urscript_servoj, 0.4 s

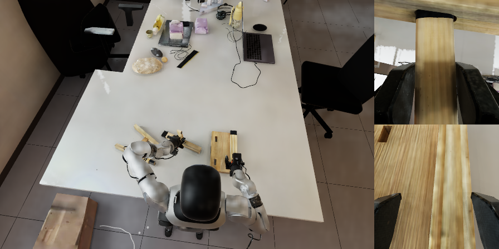R joints 11 -38 5 -40 57 48 -32, 284 -177 66, 84 5 -54, 6 -100 1, 52. L joints -83 55 -124 -6 62 18 -13, 368 90 61, 69 -38 -62, 36 92 -17, 26. Camera -146 40 1057, 52 3 -86, 9 -100 3
servoj([0.1841, -0.6648, 0.0843, -0.6925, 0.9936, 0.8396, -0.5629]) # right
rq_move(85) # right
servoj([-1.4445, 0.9566, -2.1680, -0.1069, 1.0776, 0.3162, -0.2208]) # left
rq_move(171) # left

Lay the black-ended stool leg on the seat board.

servoj([-0.0840, -0.7366, 0.1858, -0.6457, 1.0919, 1.0024, -0.4462]) # right
rq_move(84) # right
servoj([-1.4372, 0.9581, -2.1813, -0.1046, 1.0711, 0.3031, -0.2344]) # left
rq_move(255) # left
